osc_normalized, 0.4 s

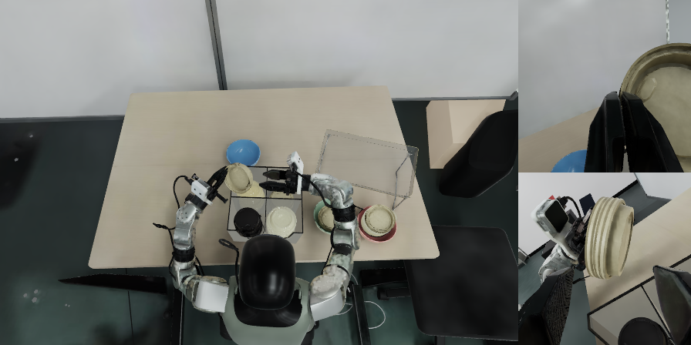R 320 21 274, 12 99 -9, 84 -15 -52, 59. L 348 139 276, 76 -58 30, -58 -81 -11, 3. Camera -122 11 1078, 50 3 -86, 5 -100 -1

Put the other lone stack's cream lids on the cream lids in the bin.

[0.002, -0.001, 0.002, 0.004, 0.007, -0.006, -0.43, 0.001, 0.009, 0.004, 0.019, -0.006, 0.013, 1.00]
